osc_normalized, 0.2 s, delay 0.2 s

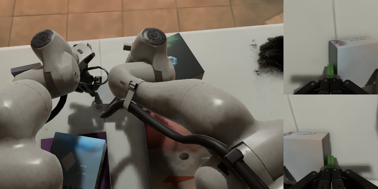R 652 52 39, 2 26 -97, -6 -96 -26, 0. L 659 172 41, -2 -26 -96, -7 -96 27, 0. Camera 127 47 1104, 43 -4 -90, -9 -100 0

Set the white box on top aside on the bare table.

[-0.002, -0.007, -0.007, 0.000, 0.000, 0.000, 1.00, -0.002, 0.006, -0.008, 0.000, 0.000, 0.000, 1.00]
